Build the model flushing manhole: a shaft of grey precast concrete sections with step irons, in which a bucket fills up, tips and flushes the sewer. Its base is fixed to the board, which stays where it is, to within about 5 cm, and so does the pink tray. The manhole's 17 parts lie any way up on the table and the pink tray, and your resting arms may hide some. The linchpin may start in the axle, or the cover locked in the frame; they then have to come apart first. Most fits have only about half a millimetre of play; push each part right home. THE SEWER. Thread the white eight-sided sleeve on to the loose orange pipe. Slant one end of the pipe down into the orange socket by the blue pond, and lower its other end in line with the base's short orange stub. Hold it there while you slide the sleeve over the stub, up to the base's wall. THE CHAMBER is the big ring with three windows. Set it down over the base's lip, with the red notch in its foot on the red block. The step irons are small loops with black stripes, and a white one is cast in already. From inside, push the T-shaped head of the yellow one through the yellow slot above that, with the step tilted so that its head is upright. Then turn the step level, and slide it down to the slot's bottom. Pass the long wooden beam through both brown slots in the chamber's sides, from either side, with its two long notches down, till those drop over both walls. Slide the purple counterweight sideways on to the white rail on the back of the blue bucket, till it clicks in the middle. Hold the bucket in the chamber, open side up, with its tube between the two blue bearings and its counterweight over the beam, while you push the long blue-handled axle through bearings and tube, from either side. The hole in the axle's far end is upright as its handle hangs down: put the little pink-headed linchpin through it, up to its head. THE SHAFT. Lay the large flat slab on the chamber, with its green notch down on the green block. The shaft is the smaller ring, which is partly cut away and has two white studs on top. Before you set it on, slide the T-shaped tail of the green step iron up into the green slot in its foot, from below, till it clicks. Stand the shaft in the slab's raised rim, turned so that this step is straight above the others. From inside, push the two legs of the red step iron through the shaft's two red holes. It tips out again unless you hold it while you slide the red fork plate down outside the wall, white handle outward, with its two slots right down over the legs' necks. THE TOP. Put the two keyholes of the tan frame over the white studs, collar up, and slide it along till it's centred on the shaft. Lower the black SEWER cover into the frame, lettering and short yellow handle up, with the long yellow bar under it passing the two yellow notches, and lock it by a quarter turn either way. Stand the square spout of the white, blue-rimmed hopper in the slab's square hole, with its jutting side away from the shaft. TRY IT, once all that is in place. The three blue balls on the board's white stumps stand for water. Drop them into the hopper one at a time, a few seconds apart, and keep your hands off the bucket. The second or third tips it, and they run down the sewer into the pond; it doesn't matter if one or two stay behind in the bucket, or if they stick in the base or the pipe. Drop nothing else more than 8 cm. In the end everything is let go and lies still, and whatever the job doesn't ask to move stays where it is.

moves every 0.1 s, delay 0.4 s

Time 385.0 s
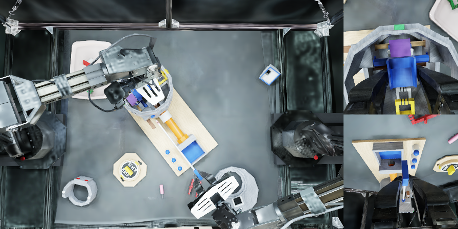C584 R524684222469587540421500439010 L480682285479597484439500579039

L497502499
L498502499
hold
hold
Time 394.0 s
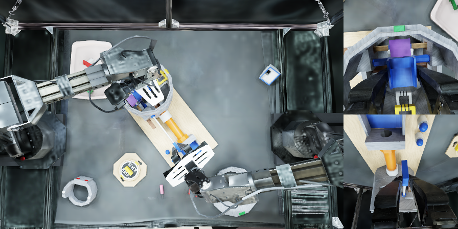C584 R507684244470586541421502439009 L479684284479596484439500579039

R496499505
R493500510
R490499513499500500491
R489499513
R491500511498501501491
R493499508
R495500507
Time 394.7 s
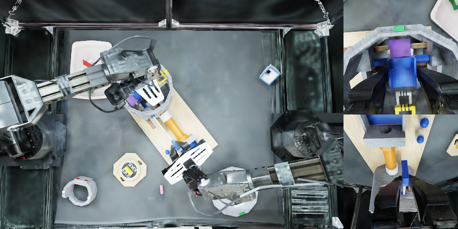C584 R505684246470587540421501439009 L479684284479596484439500579039

R496500506
R496501505
R496500505
R497500505
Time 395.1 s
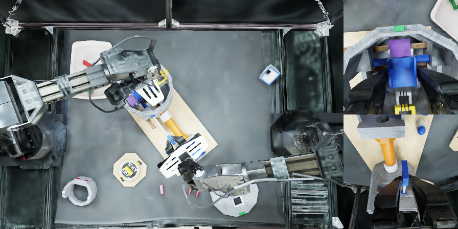C584 R502684250470587539421500439009 L479684284479596484439500579039

R497500505
R498500504
R498500504
R498499503
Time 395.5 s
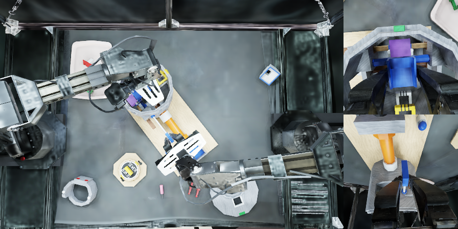C584 R501684251470587539421500439009 L479684284479596484439500579039

R498499503
R499500503
R498499503
R498500503
R499500503
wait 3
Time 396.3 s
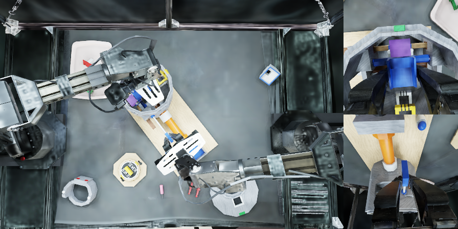C584 R501684252470587539421500439009 L479684284479596484439500579039

R497500504
R493499510
R490499513
R490500513
R490500513
R490500513499500500491
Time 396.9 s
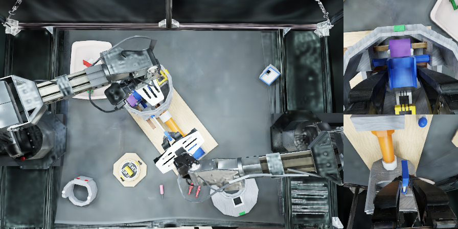C584 R499684253470587539421500439009 L479684284479596484439500579039

R490500513
R490500513
R491500511
R491500511
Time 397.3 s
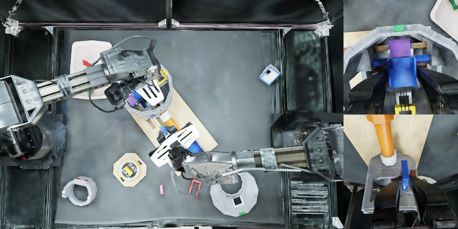C584 R496684258470587539421500439009 L479684284479596484439500579039

R493500508
R495500506
R498500503
R499500502
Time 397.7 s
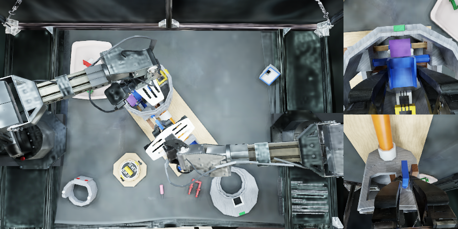C584 R493684262470587538421500439009 L479684284479596484439500579039

hold
hold
hold
hold
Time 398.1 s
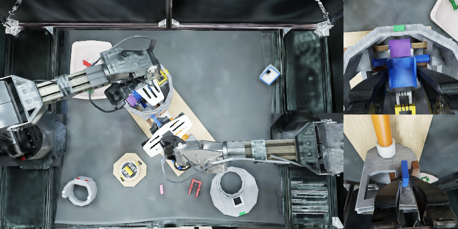C584 R491684263470587538421500439009 L479684284479596484439500579039

hold
R500500500499500501516 L500500500500500500516
R500500500499500501516 L500500500500500500516
R500500500500500500512 L500500500500500500513
R501501497
R501500495
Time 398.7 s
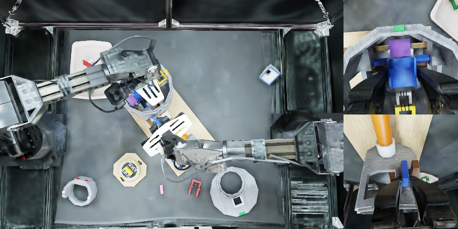C584 R491684264470588538421499439012 L479684284479596484439500579040

R500500495
R500500496
R500500497
hold
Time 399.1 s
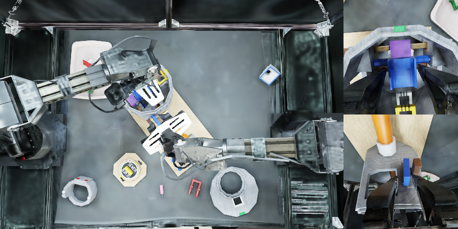C584 R491684265470587538420498439024 L479684284479596484439500579053

hold
hold
R502496498
R503491495
R506480491499500502500
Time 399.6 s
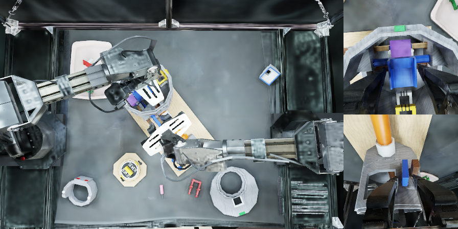C584 R491684264469587538421499439024 L479684284479596484439500579053

R509469489498501503500
R519452487494503507500 L501496501
R527441485490505510500 L502492502
R536436485486506513500 L505484503
R541437486484508515500 L506477505
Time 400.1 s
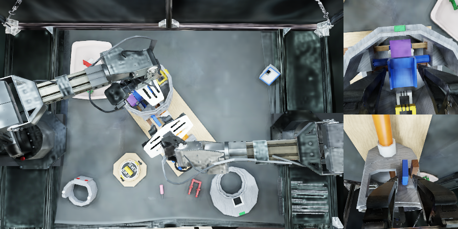C584 R493680262470588537421498439024 L479684284479596484439500579053

R546441486482508515500 L508471506
R550444485482507515500 L508467507
R554449485481507515500 L523468494509493496500
R556453484480506515500 L538471481518487492500
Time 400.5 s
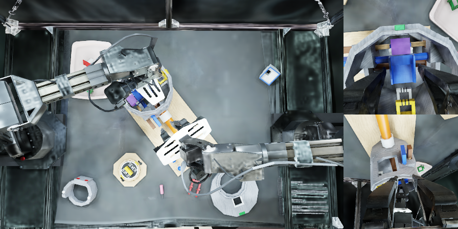C584 R503658256459587527418478446024 L480679285479596484440500580053

R556461484480505514500 L550475462522484486500
R556466484480504514500 L553477451523484480500
R546477487483503510500 L550476447519484475466
R535485490487503507500 L546473445515485473466
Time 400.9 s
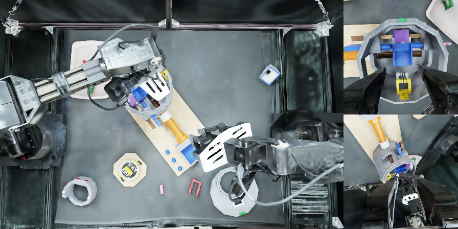C584 R522638250444582511422452460024 L486668284483598492432494573053

R517497495492502503500 L539475441509486473479
R505504498496502500500 L534476439506487473500
R498508499498501498500 L521496437500487479500
R496508500498501498500 L510516436495487485500
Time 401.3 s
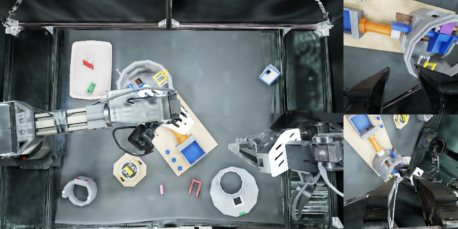C584 R540625245431572498431433473024 L505660265508598515417499555024

R496507500498501498500 L498535441492486492500
R496507500 L490543445490485496500
R496506501 L482548448490485498500
R497505500 L478552449490485500500
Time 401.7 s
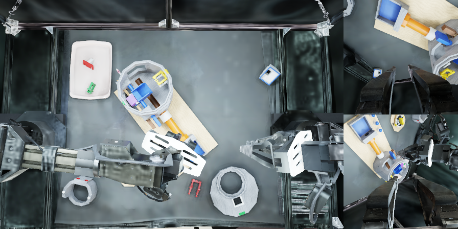C584 R542625245430571496432431475024 L513658242530593521410520539020

R498502501 L473553450491484501500
L470554452491484502500
L468555458492485502500
L467555463493486502500
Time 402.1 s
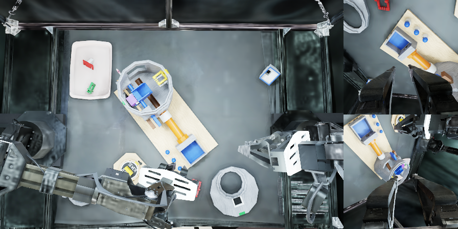C584 R541626245431572496431432476024 L508673223530594515405528517020

L476547476495489502500
L485539486497493502500
L494524495499496502500
L498514500
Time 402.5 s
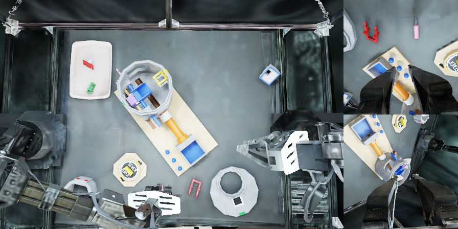C584 R541627245431572496430432477024 L497691207527596511404527494020

L499508501
L499507501
L500506501
L500506501
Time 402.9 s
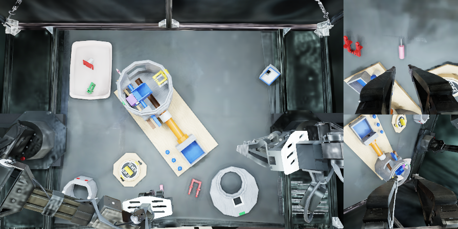C584 R541627245431572496430432477024 L493699203525596510404526488020

L500505501
L500503500
hold
hold
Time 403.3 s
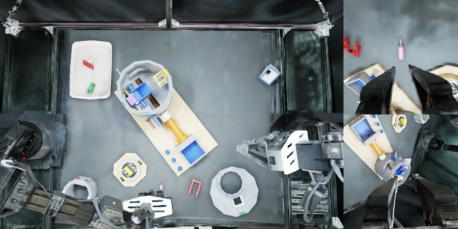C584 R541627245431572496430432477024 L493700203524597510404525488020

hold
hold
L503505502498501502500
L505510504496501505500
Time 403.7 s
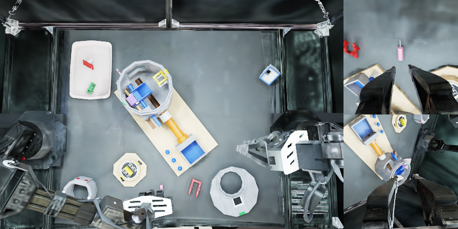C584 R541627245431572496430432477024 L493700203524597510404525488020

L507514506496501505500
L509512505496500503500
L508509502497501502500
L507506499
L507505500
L507504500
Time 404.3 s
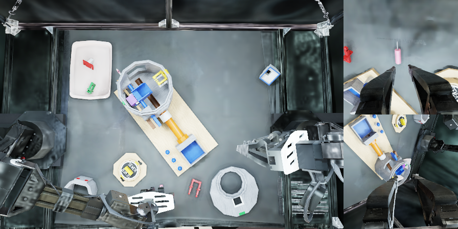C584 R541627245431572496430432477024 L493706205517598506402518487020

L507504500
L507504501
L506502500
L505500500
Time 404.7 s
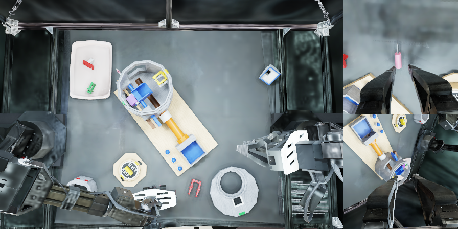C584 R541627245431572496430432477024 L494709205516599505402517488020

L505498501
L505498501
L504499501
L504499500
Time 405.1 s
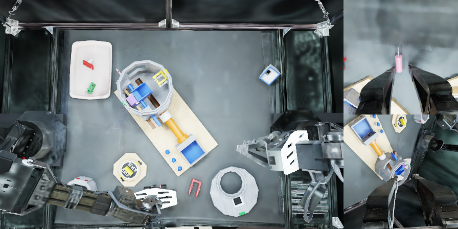C584 R541627245431572496430432477024 L494711205516599505402517487020

L503498500
L502498501
hold
hold
hold
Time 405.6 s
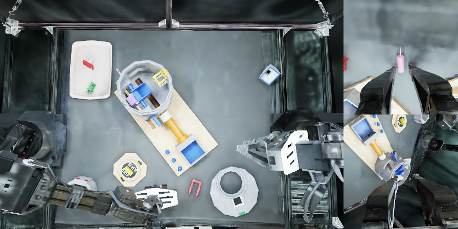C584 R541627245431572496430432477024 L496711205517598504402517488020

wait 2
L500499499499500500479
L500499499499500500479
L500500500500500500491
L500499500500500500491
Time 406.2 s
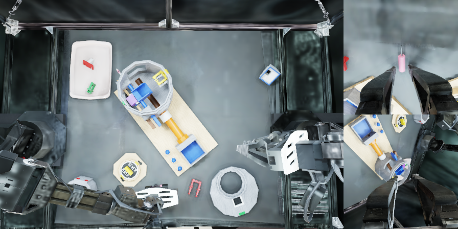C584 R541627245431572496430432477024 L496711205517598504402517488020

L500500500500500500491
hold
hold
hold
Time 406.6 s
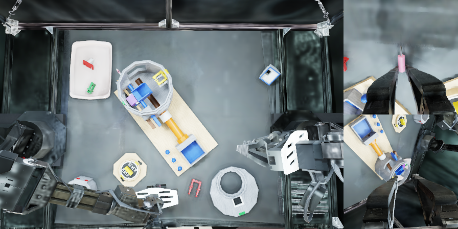C584 R541627245431572496430432477024 L495711205517599504402517488010

hold
L500496500
L501492500
L499481504503505502491
L497471509506509503491
L492475523514519510491
L488484534520527515491
L493492527517530516491
L500497515512531515491
L516506484498525505491
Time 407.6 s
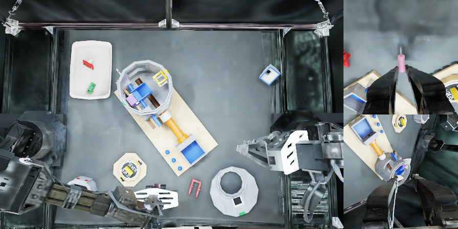C584 R541627245431572496430432477024 L494704208512599510401511502010

L528511458486518496491
L525516459485510494491
L516520471490506496491
L505516486496503499491
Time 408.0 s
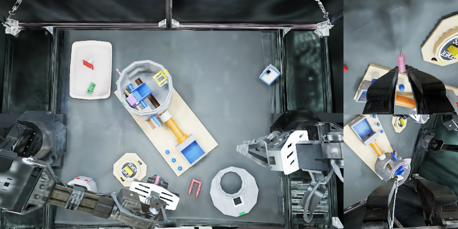C584 R541627245431572496430432477024 L494702213503598521408494539010

L501509492
L499504495
L497504496
L497504496
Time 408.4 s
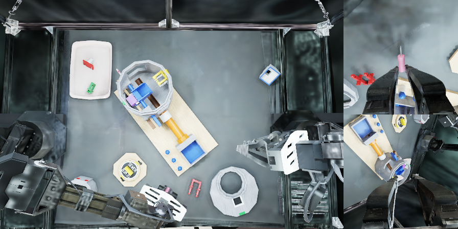C584 R541627245431572496430432477024 L502707203511599507412507547010

L497504496
L498504497
L498502498
hold
hold
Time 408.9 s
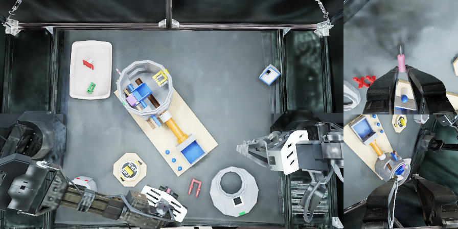C584 R541627245431572496430432477024 L502707202511599506412506548010

hold
L500503501501500501491
L500506501502501503491
L501504501502501502491
L501504501502501502491
L501505501503501503491
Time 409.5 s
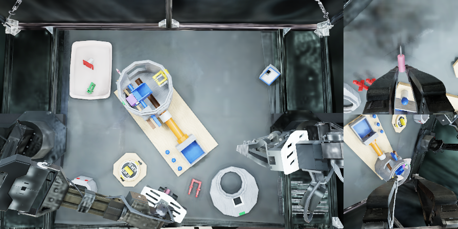C584 R541627245431572496430432477024 L502708202510599507413506548010

L501504500503501502491
hold
L500502501
L500502501
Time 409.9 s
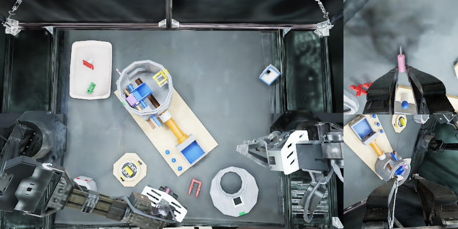C584 R541627245431572496430432477024 L501710202507599509413502549009

L500502501
hold
L500502501
hold
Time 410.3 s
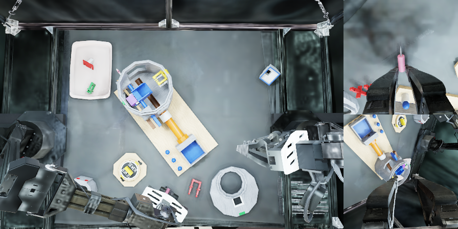C584 R541627245431572496430432477024 L502710202506599511413500550009

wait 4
L500501500500500500516
L500501500499500500516
L500500500499500500512
L500497500
L499498500
L499498500
L499498500
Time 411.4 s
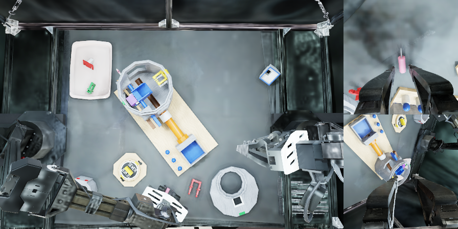C584 R541627245431572496430432477024 L502711202506599510413500550023

L499498500
L500498500
hold
L500498500
L500498501
hold
L501498500
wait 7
L501497500
L500495499
L499490499
L499486498
L499476497497499502500
L499468496495499503500
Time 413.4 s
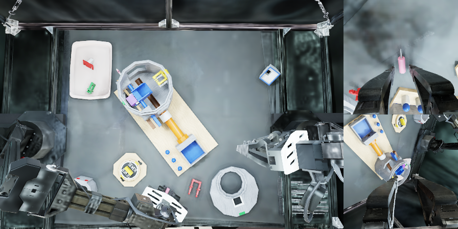C584 R541627245431572496430432477024 L501711202506599510413500550024

L502475498492498503496
L503488500491498504500
L503497501493498503500
L502500500497499501500
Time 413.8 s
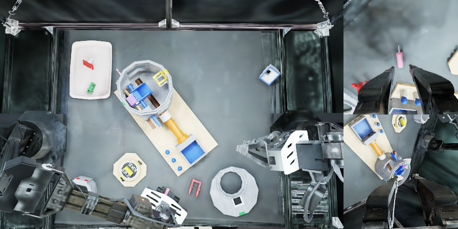C584 R541627245431572496430432477024 L500704201503600508413499550024

L502500499
L501500498
L501500498
L502500499
